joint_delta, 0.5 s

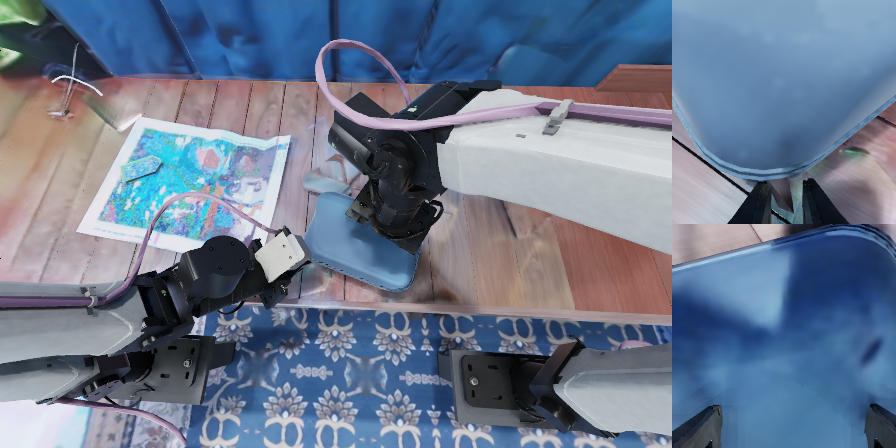R joints 46 101 71 -60 0 77, 222 -84 97, 1 0 -100, -51 -86 -1, 62. L joints -54 88 9 41 1 1, 177 60 35, 45 -65 -62, -83 -56 -1, 13. Camera 59 -21 529, 36 4 -93, 5 -100 -2

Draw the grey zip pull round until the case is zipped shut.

R496528477537498496499 L336530546448228280499
